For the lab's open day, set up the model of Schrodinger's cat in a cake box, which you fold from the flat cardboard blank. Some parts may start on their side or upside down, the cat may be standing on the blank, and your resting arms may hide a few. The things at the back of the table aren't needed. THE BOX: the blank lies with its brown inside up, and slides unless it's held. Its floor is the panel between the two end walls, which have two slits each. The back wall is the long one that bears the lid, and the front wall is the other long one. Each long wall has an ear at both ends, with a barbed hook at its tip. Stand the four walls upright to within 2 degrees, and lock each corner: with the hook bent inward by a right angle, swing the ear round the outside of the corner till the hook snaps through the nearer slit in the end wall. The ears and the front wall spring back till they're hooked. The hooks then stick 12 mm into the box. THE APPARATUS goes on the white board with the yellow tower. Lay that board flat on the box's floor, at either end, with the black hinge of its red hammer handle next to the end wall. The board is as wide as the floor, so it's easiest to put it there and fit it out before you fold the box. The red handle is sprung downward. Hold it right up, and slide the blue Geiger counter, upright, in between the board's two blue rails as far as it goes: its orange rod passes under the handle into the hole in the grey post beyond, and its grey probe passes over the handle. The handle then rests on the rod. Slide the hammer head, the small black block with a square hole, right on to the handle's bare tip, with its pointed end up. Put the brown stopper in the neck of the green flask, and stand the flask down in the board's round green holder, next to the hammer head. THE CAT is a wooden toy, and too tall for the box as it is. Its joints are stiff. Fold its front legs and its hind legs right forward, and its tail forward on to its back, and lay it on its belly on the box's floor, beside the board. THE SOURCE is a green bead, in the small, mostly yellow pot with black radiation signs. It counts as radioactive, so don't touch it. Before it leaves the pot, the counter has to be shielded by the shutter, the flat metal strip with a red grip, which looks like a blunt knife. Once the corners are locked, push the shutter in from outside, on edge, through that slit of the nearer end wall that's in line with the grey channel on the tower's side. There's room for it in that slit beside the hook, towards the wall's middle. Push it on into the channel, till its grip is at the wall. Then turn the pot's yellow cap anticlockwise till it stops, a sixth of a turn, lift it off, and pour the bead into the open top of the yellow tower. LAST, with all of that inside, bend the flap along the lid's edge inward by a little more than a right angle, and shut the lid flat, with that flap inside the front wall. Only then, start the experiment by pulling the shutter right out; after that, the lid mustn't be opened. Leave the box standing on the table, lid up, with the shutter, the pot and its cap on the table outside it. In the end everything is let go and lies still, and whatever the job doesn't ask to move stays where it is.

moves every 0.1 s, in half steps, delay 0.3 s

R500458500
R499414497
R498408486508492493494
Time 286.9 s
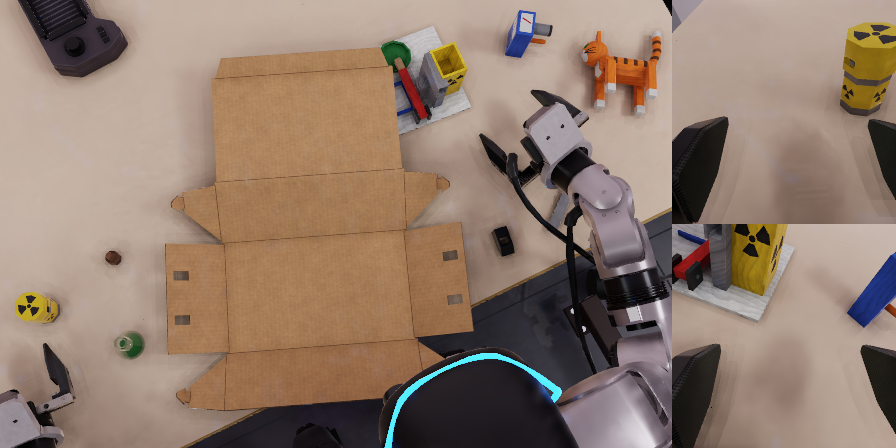C578 R553723338449541575576481562082e584702258 L401722260457527586590513540082e462698206

R497430474516484485494
R495460464523478480491
R493468464526474477494
R492472465532472475491
R494474466532472475493
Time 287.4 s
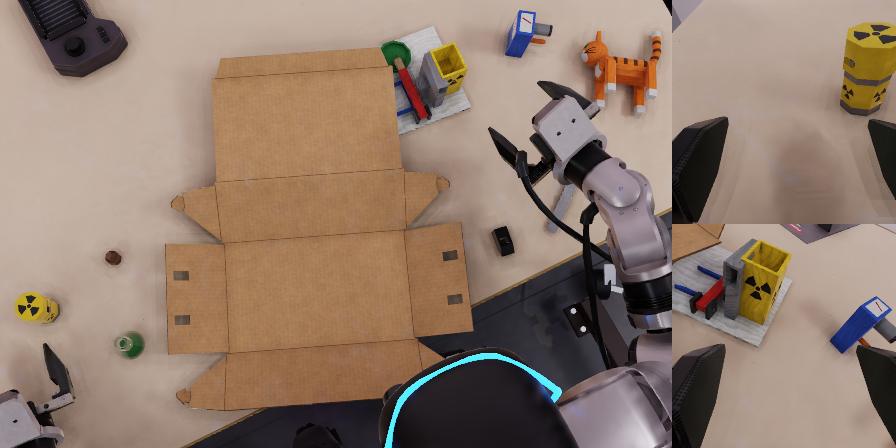C578 R552710335446540574571474566075e589698258 L401722260457527586590513540082e462698206

R493478464532472475491
R493480464530472474494
R493484464530472474491
R493486464530474474493
R494490462532474475490
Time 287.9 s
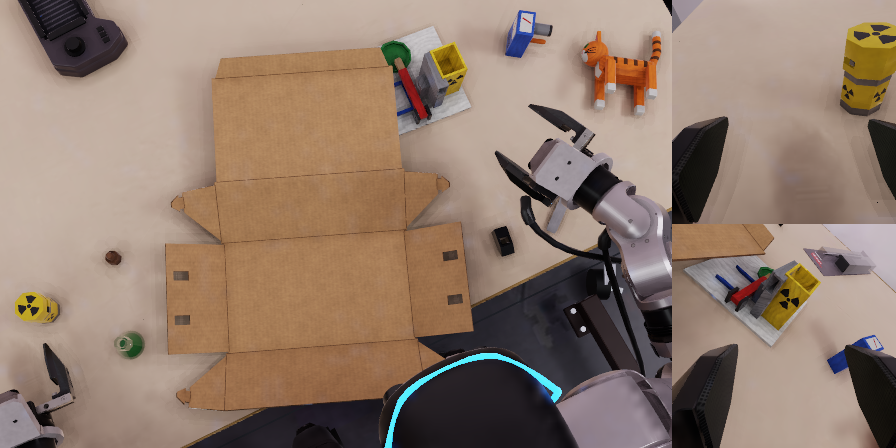C578 R550707326438536569550451571061e594695251 L401722260457527586590513540082e462698206

R494492462530472474493
R494496462530472474491
R495500463530472474494
R498504462528474473491
R498504462528474473493
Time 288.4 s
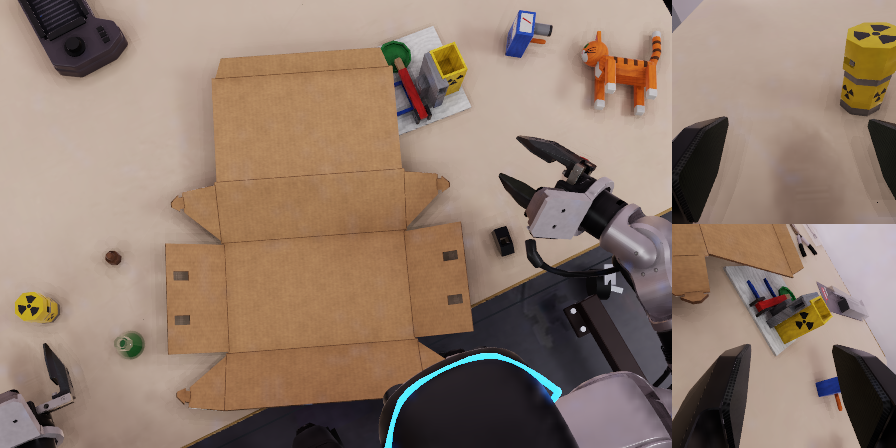C578 R548705317430534563525429566046e596692245 L401722260457527586590513540082e462698206

R496508461528474473491
R496508461530474474494
R498512462528474473494
R498516462527474475500
R498518462527474475500
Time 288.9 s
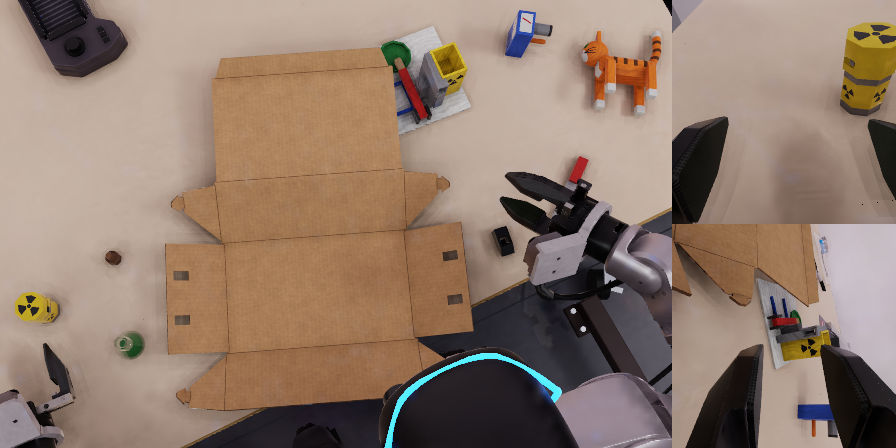C578 R546706308424535554498414552032e598690241 L401722260457527586590513540082e462698206

R499520460525476474500
R499524460524476476500
R497524459524474476500
R497526459524476476500
R500526462521480479500
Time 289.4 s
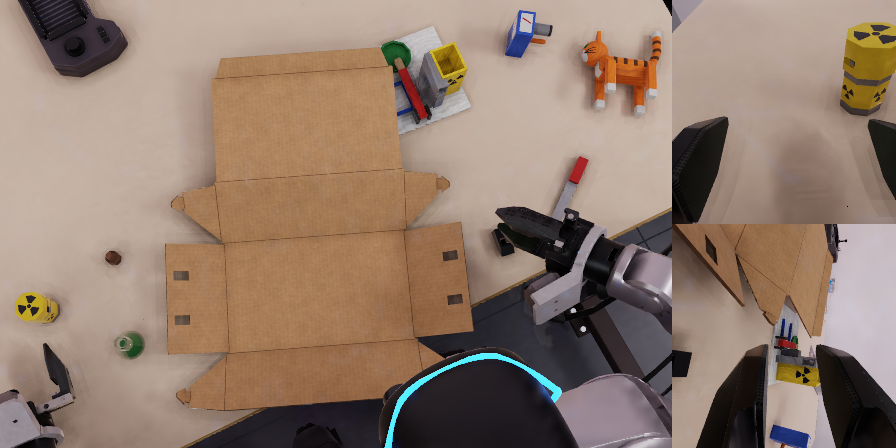C578 R545709299420539546472409530028e599689238 L401722260457527586590513540082e462698206

R500520471517484483500
R501518478512488488500
R501518483509490491500
R501518483506492492500
R502516486506494492500
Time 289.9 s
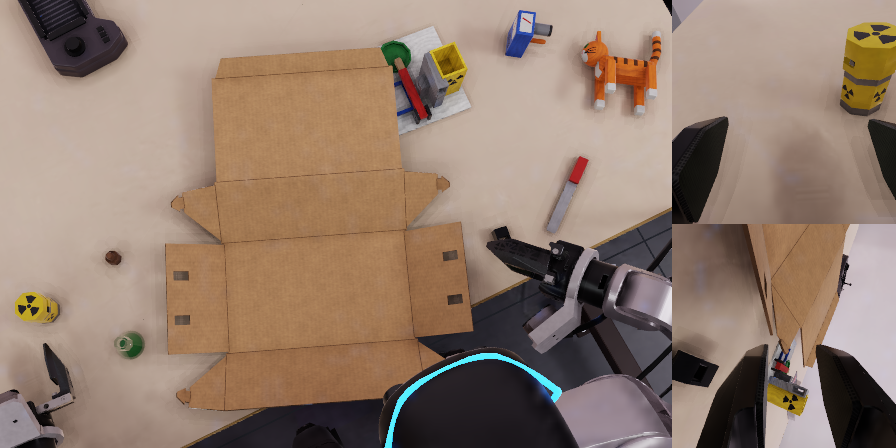C578 R543714292419544539455411508028e598690235 L401722260457527586590513540082e462698206

R502514486508494493500
R502514486506494492500
R501512487503496495500
R502506492
R503504495
